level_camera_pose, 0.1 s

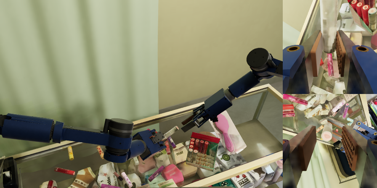R 150 701 641, -72 69 -10, -19 -32 -93, 31. L 65 762 631, 43 60 67, 53 43 -73, 15. Camera 936, -1 65 76, 100 2 0
R537675410428569490481468407031 L516691408543560567553543427015

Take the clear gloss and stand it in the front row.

R537674411426567490482467407032 L516690408545559567550546426009
